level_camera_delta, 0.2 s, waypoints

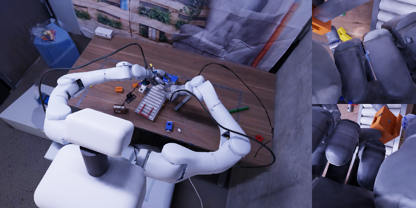R 97 1043 721, 8 58 81, 97 -22 7, 33, tips -51 -142 240, -47 -184 240, -19 -135 144, 4 -133 146, 21 -137 140. L 83 1040 738, 47 71 -53, 8 56 82, 34, tips -82 145 216, -82 190 217, -35 142 114, -14 142 110, 7 145 107. Camera 1221, 0 86 51, 100 0 0

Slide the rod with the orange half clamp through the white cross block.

R499500497500499500502i500501500m500500500 L500500500500500500466t500500500m500500500
